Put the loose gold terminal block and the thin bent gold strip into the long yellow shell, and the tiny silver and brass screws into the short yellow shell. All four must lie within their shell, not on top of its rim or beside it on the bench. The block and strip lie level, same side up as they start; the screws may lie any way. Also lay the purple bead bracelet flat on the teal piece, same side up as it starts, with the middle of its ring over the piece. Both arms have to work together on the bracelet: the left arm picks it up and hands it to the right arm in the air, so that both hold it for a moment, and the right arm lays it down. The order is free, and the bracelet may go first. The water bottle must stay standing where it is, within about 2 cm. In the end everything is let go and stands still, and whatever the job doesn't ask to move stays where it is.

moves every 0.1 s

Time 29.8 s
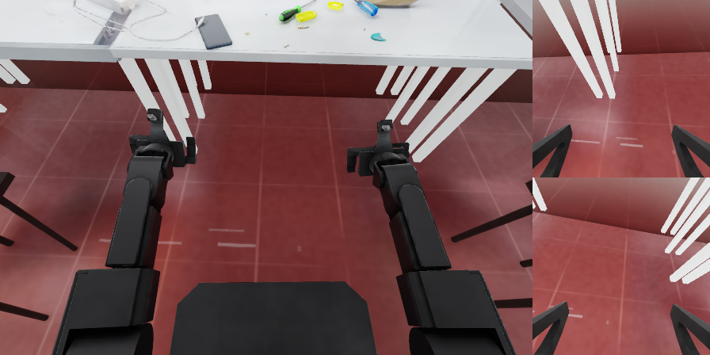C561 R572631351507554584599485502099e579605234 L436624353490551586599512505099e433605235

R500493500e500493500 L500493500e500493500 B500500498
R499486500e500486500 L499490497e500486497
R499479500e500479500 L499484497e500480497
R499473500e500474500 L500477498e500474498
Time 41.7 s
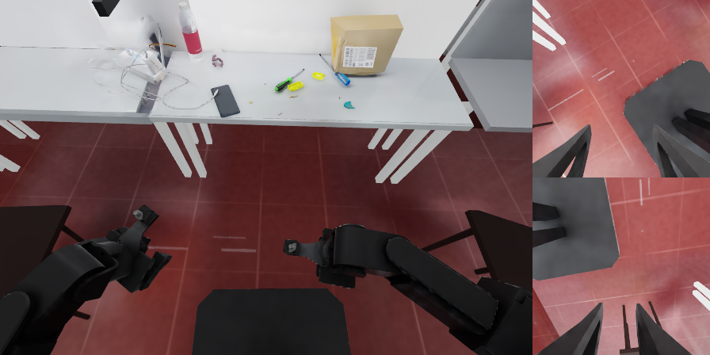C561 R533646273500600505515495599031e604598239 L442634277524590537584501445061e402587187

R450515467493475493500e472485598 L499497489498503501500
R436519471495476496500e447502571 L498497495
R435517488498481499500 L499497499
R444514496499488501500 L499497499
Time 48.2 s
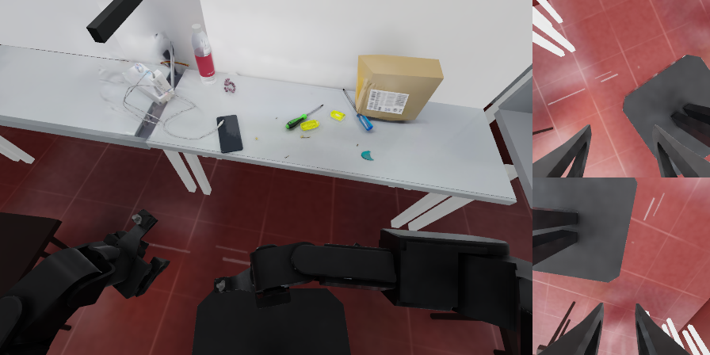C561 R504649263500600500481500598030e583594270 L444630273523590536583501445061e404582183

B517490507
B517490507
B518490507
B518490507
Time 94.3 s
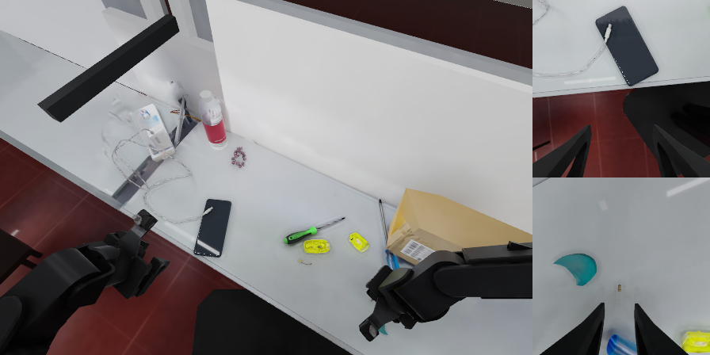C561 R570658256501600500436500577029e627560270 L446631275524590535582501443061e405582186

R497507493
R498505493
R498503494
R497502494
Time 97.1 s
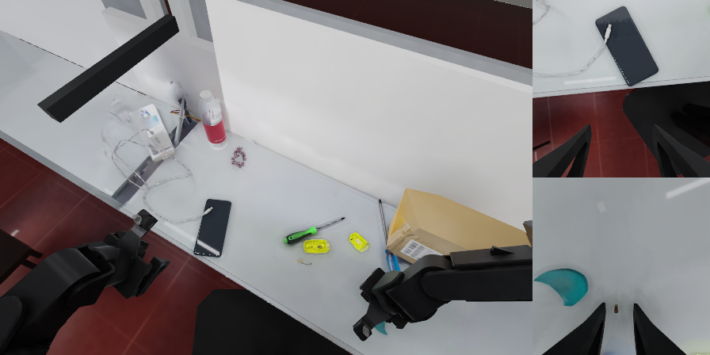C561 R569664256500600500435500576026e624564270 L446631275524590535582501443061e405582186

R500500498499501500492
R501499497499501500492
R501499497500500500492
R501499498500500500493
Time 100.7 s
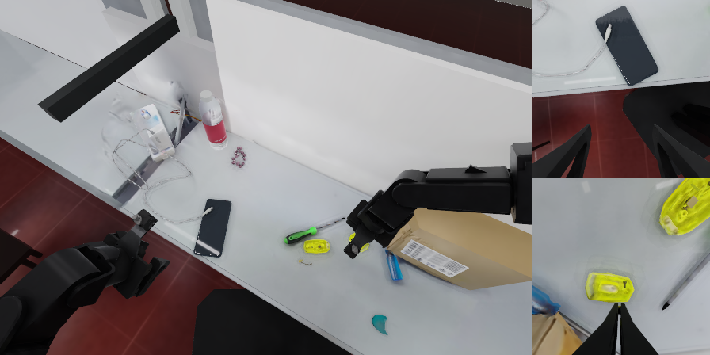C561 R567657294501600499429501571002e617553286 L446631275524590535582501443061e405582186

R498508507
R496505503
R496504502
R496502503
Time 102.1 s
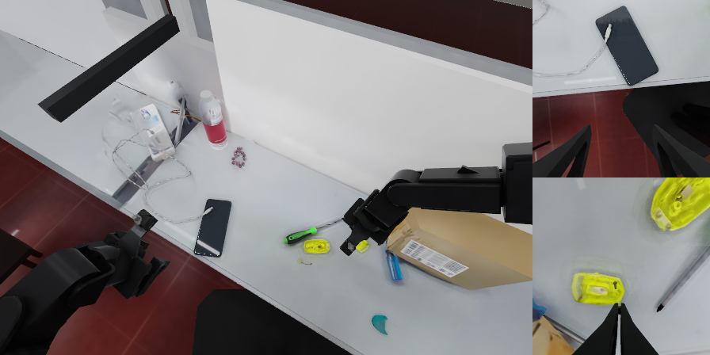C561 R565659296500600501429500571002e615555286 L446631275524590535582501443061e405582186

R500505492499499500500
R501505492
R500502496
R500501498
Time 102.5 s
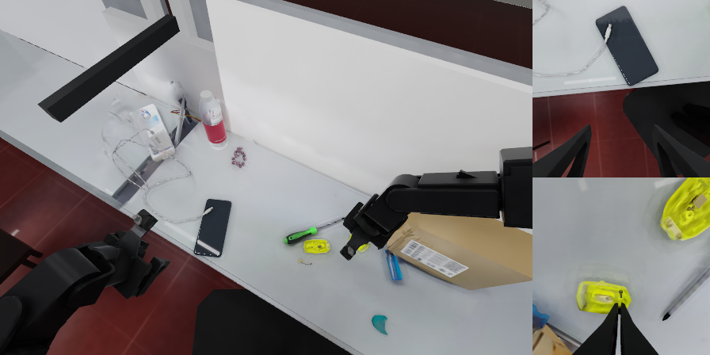C561 R565660294500600500429500570002e615556286 L446631275524590535582501443061e405582186

hold
hold
R500500499500500500514
R500500499500500500508
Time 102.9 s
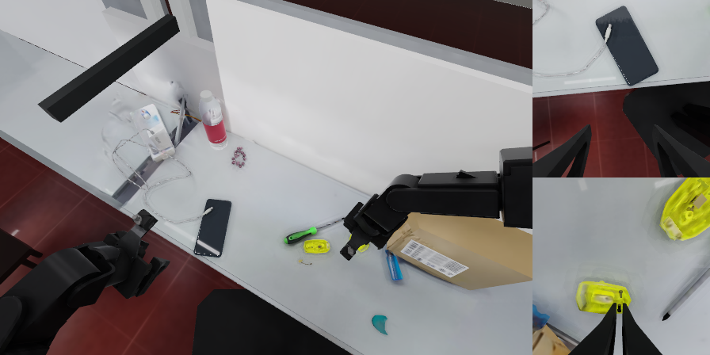C561 R565660294500600500429500570009e615556286 L446631275524590535582501443061e405582186

hold
hold
hold
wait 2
R500490500 L503501505500505502500
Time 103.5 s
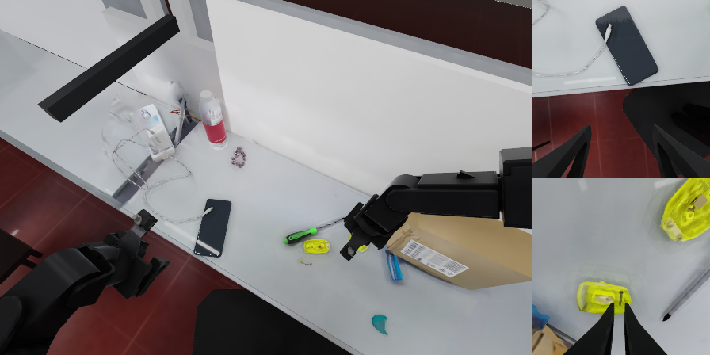C561 R566660294501600500429500570010e616556286 L447631275524591535582501443061e404583187

R500480500 L506502511499511503500
R486466503497504506505 L510504524498521506500
R475456510496508512505 L508506536498528510500
R460456523495513519514 L509508541498531511500
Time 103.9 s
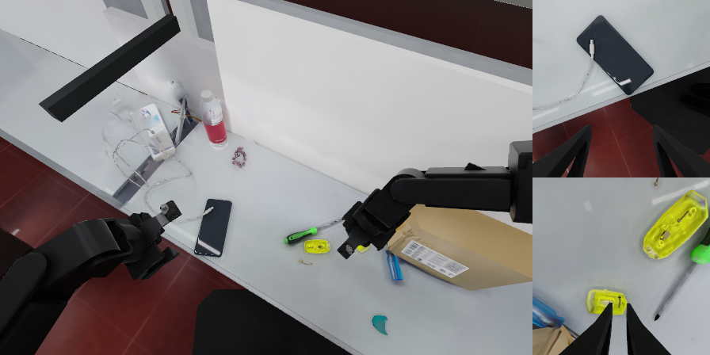C561 R558651290490599490434501575016e617553286 L452632283525594525559506419061e399585205

R449461523492516524512 L511510540497531511500
R447467523491518524518 L511512540496531511500
R447470524491519523512 L510511540496531511500e499490585
R445472524490518523518e493515498 L508511541496531511500e504485585
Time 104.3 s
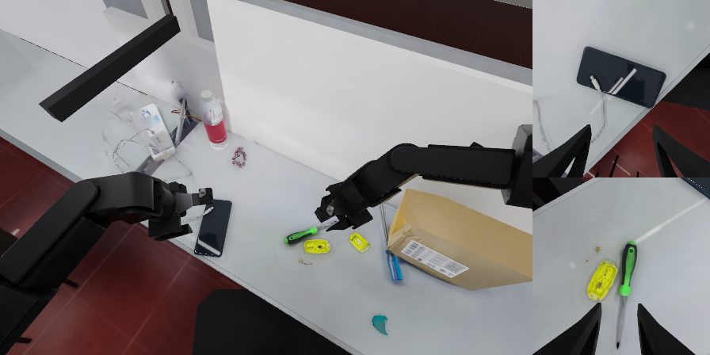C561 R536638296454587483456495590037e617553286 L459635298520597510514508401061e399585237

R444473519489518524512e491521496 L507511539495532512500
R451479515490517522515 L509511541496530512500
R459481515491514518509 L519511541496530510500
R471485513494510513509 L521511541501531509500e535485564
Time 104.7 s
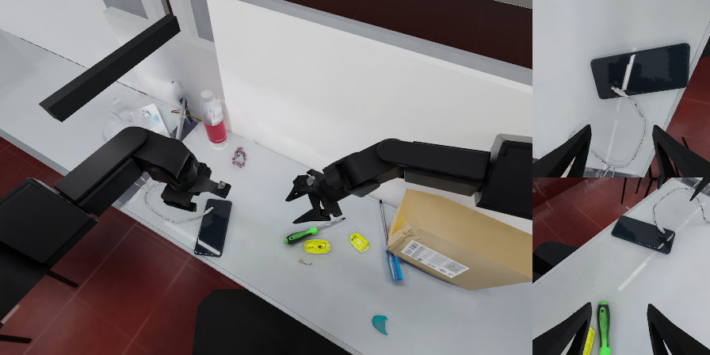C561 R517630300429568483476500597055e614560285 L463638313506600501466504406061e406579265

R480489511497507509500 L518510542505530507500e531483553
R492494506498504504500 L516505538506531507500
R498497506 L523504537507531505500
R499497506 L524503536509535507500
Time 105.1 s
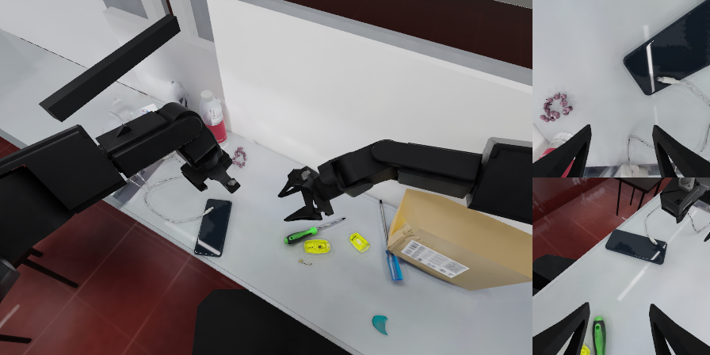C561 R514629301425564484480501598058e612562285 L470642329501599511428509431061e416566286

R499496506 L517504536509535509500
R499496505 L514508535508534509500e539455542
R499496505 L513508536508533509500
R499497504 L509507534509532510506
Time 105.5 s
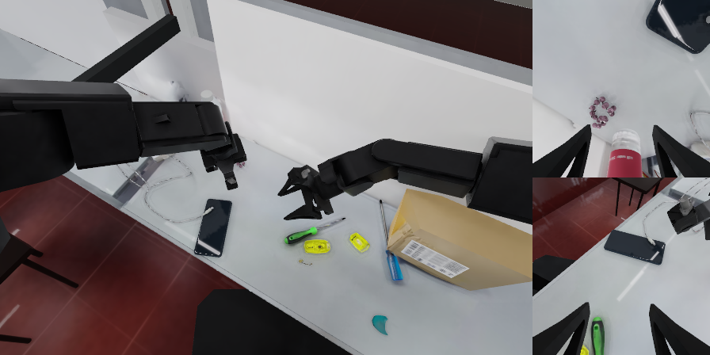C561 R513628301424563484481501598058e612562285 L477644343501597523404507475061e429550302

R500498503 L508508531510531509506
R500499502 L507513526507522507500
R500499502 L505516525504513505500
L503516520503505503500
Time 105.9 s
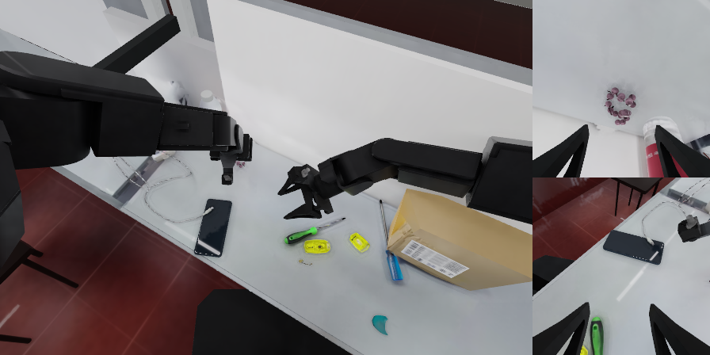C561 R513628302424563485481501598058e612562285 L481649352504595531400502504065e439547306

L498518510
L497514504
L498515497
L502510498
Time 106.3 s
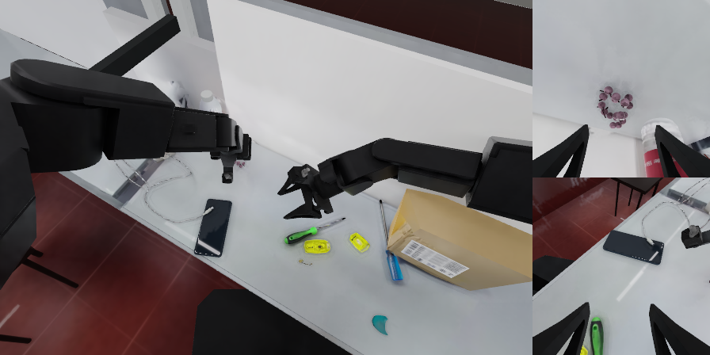C561 R513628302424563485481501598058e612562285 L480652355502595532400501503065e442550306

L503506500
L502504499e501507497
L502505497e500507497
L503505496
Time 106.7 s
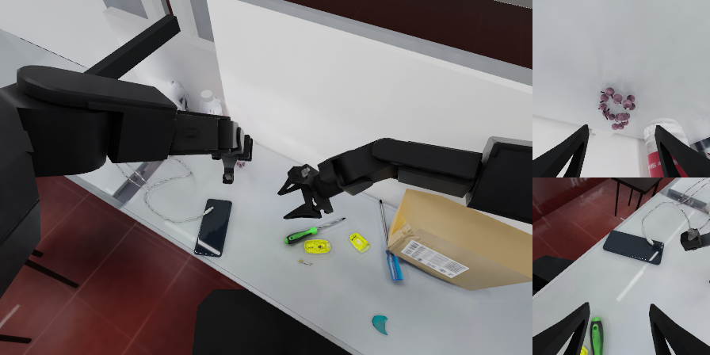C561 R513628302424563485481501598058e612562285 L481653355502595533400500505065e442551306

L500503498
L500502499
hold
hold
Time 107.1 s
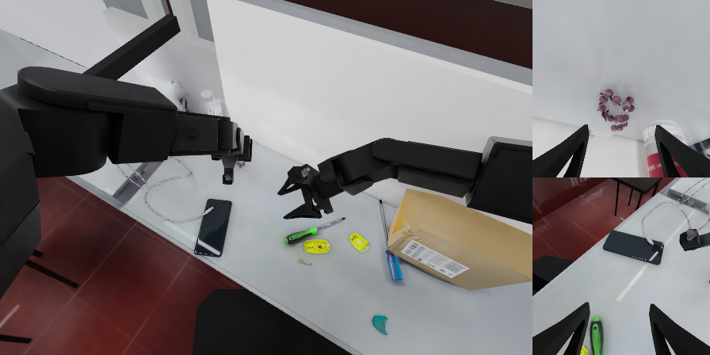C561 R513628302424563485481501598058e612562285 L480654355501595532400500504065e442551306

hold
hold
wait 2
L503502499499500500495
L504504497499500500495
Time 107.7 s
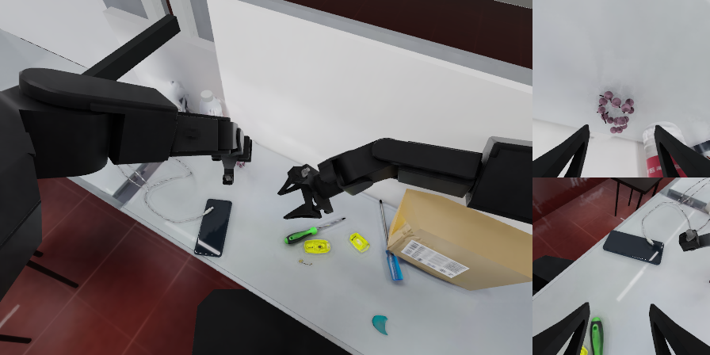C561 R513628302424563485481501598058e612562285 L480654354501595532400500504062e443552306

L506505496
L504504496
L503504499
L501505501
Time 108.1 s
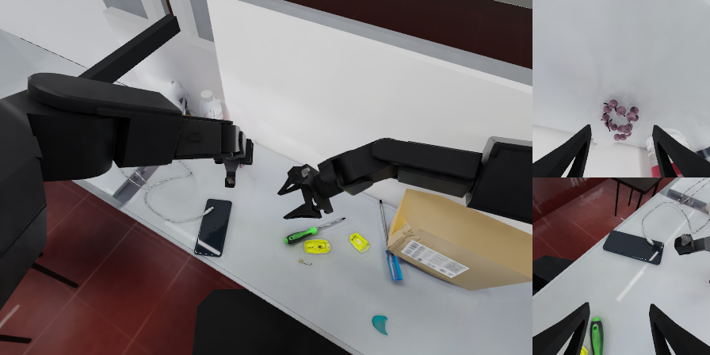C561 R513628302424563485481501598058e612562285 L481656353501595531400500504061e444553305

L501507500
L501508499
L501507500
L501507501
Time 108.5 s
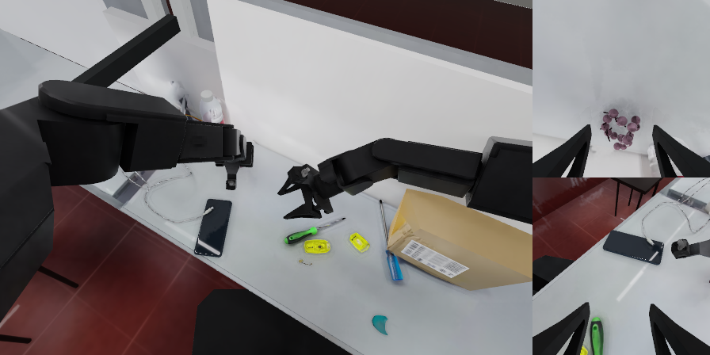C561 R513628302424563485481501598058e612562285 L482659353501595530400500503061e445555305

L500504501
L500505500
L500506501
L500508501
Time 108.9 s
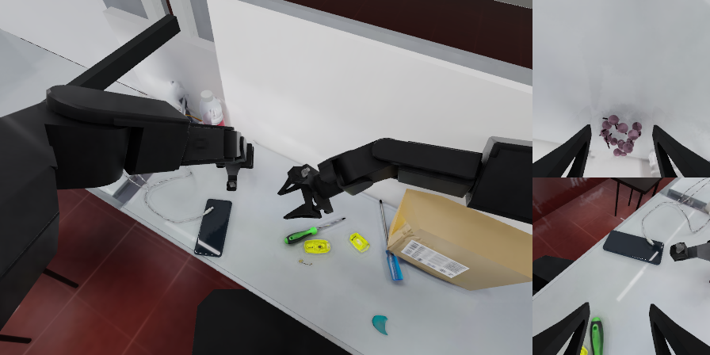C561 R513628302424563485481501598058e612562285 L482661353502595530400501503061e447557304

L500505500
hold
hold
L499499502
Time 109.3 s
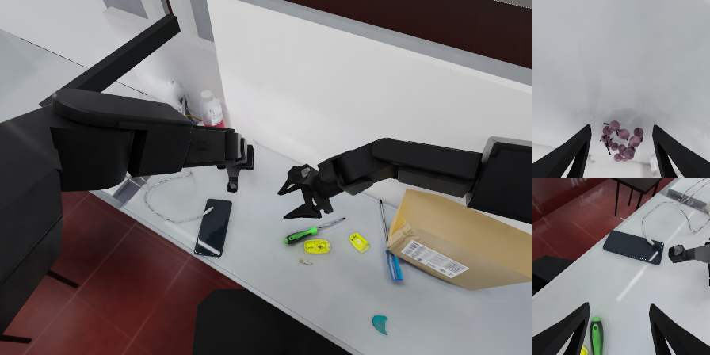C561 R513628302424563485481501598058e612562285 L482662353502595530400501503061e447558304

hold
hold
hold
hold
L500499501500500500460
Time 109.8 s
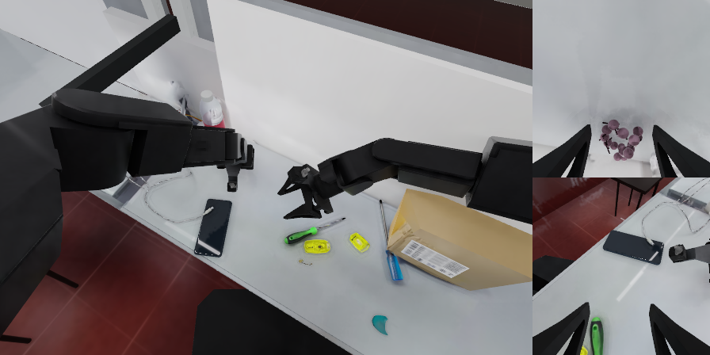C561 R513628302424563485481501598058e612562285 L482662353501595531400500503054e447558304

L500499501500500500460
L500499501500500500460
L500501498500500501465
L499504496499500501472
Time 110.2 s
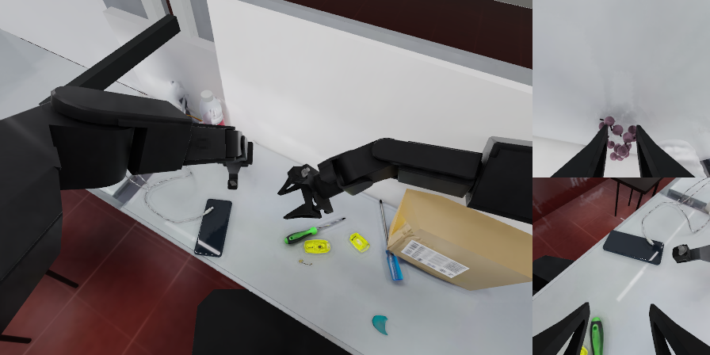C561 R513628302424563485481501598058e612562285 L482661355502595532400501503027e447557304

L500504495499500500474
L499505494498500500475
L499505494498500500475
L498505494
L498505494
L498505494
L498505494
L498505494
L498505494
L498505494
L498505494
L498505494
L498505494499500500535
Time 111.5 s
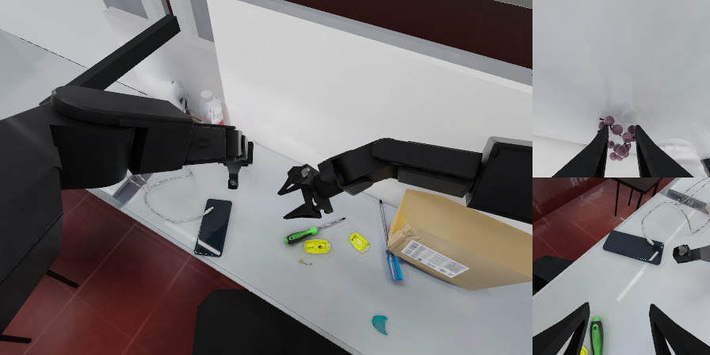C561 R513628302424563485481501598058e612562285 L483661355502595533400501503028e448557304

L498505494498500500535
L498505494498500501531
L498503496499500501511
L499501498
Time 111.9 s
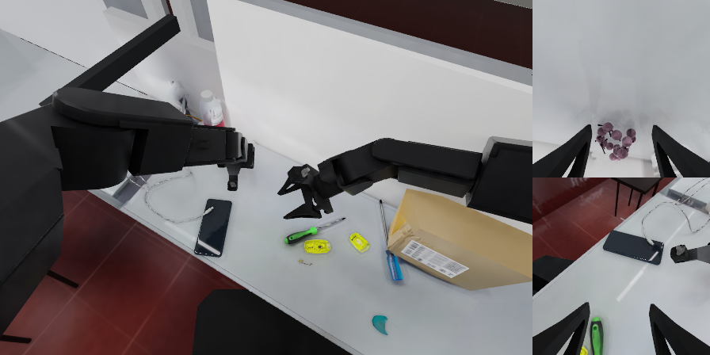C561 R513628302424563485481501598058e612562285 L482662354501595531400500504060e448557304

L500501498
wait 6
L501500503
L502500506
L502500508
L503500509
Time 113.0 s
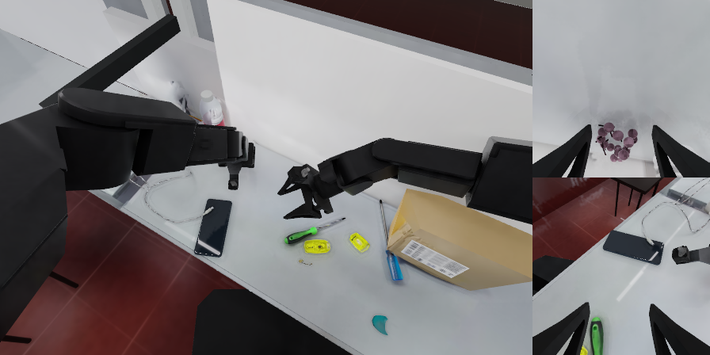C561 R513628302424563485481501598058e612562285 L483662355502595530400500504060e449558304

L502501509
L501501509
L501503508502500500500
L501504506
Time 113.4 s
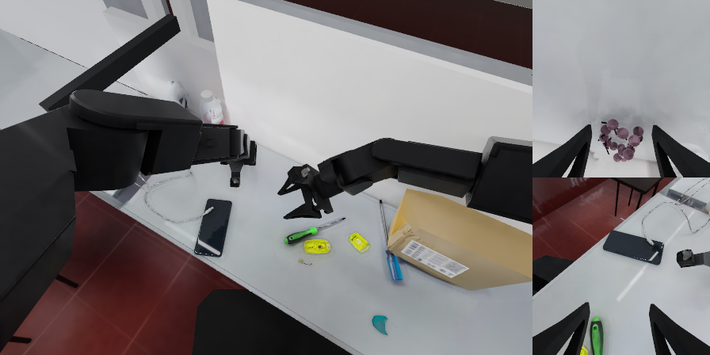C561 R513628302424563485481501598058e612562285 L484663357502595531400501504060e452558304

L499506503
L500506503
L500500500500500500500
L500500500
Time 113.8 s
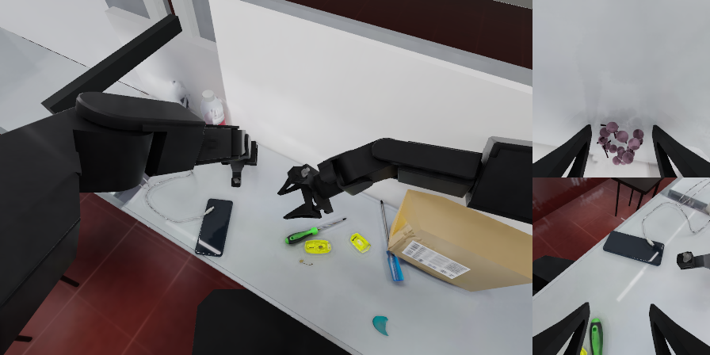C560 R509626304424563484480501598058e608560288 L481662360502595531400501503060e450557306

L500499499
hold
hold
hold
L500501500
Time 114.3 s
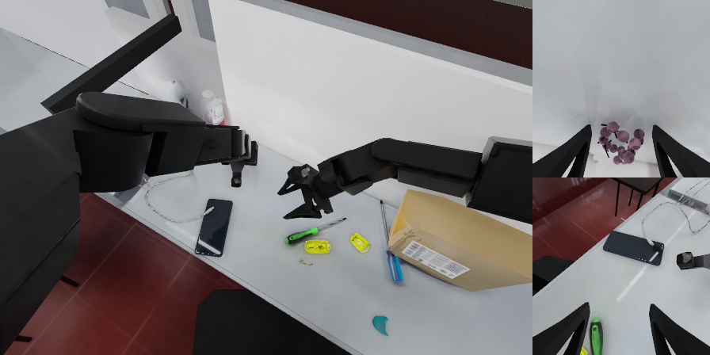C560 R509626304424563484480501598058e608560288 L481662359502595531400501503060e450557306

L500503500
L498504500
L499504499499500500460
L499503499499500500460
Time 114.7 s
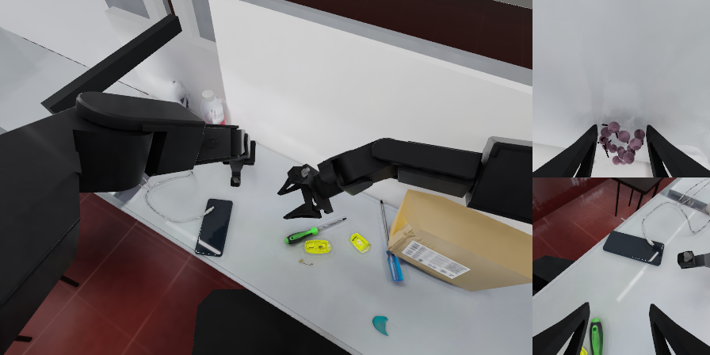C560 R509626304424563484480501598058e608560288 L480662360502595530400501503045e450557306

L502503498500501499460
L500503498500500500460
L499503498500500500460
L500503498500500500460
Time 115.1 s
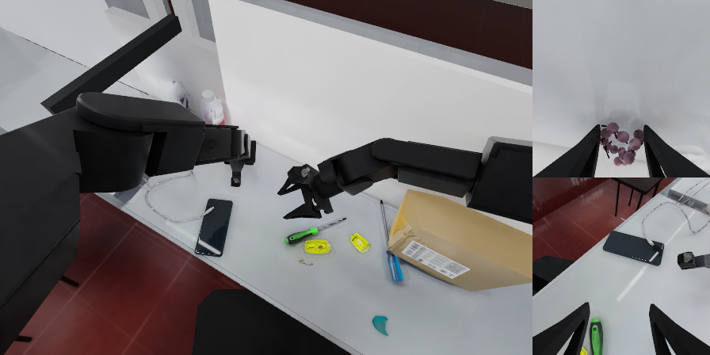C560 R509626304424563484480501598058e608560288 L480662360503595531400501504042e450557306

L500503497
L500503497
L500503497
L500503497
L500500500
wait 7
L500491500
L500481500
L503463496
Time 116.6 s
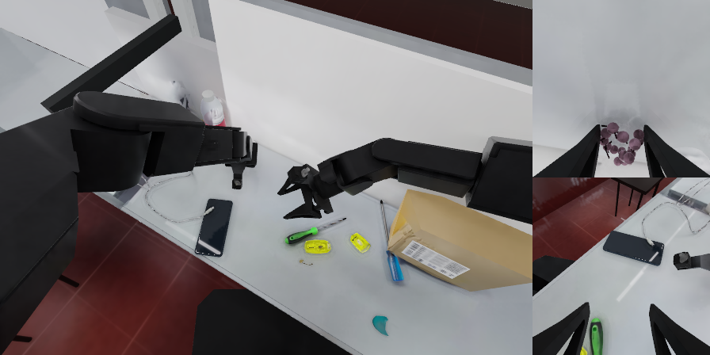C560 R509626304424563484480501598058e608560288 L481661356501596529400500504042e447555306

L501449493501502499490
L504450482503516498490
L512461464502529497490
L513477443499534499490
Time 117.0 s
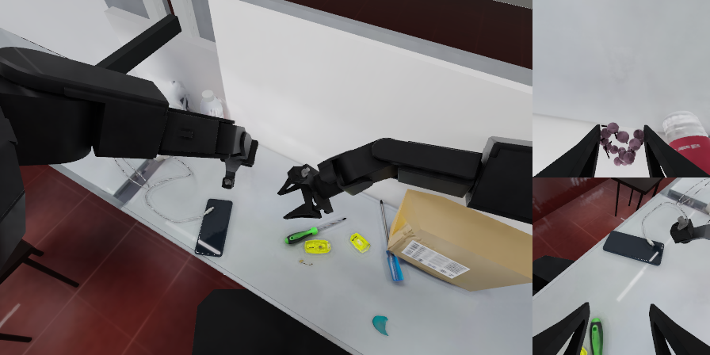C560 R509626304424563484480501598058e608560288 L483646347509595531404500527042e435544309

L511481438498533500490e469485496
L511479440499532500490e472488495
L511479440499528497490
L512479441500530498490
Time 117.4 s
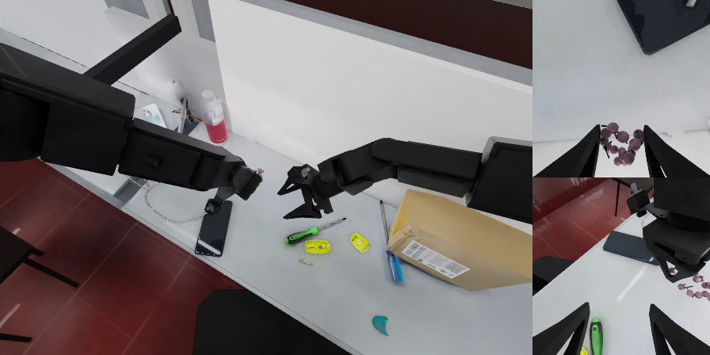C560 R509626304424563484480501598058e608560288 L489641323520595523425500567042e427540307

L510478443499531499490
L507479452500527500490e487492497
L504482459500522500490e485499495
L504486471499512498490
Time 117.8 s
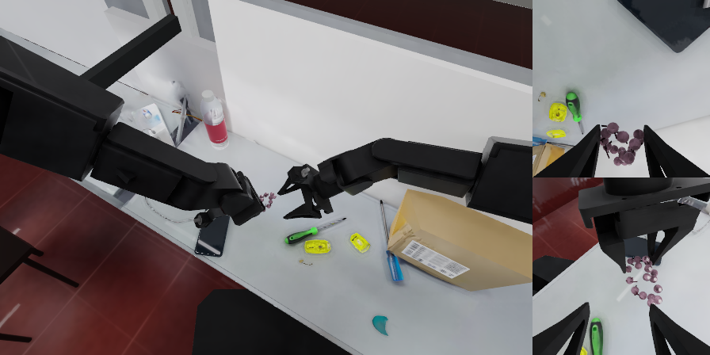C560 R509626304424563484480501598058e608560288 L493635306527595516453499588042e425537307

L502492476499510499490
L501494489500505500490e491503496
L500494499e490503495
L501496502
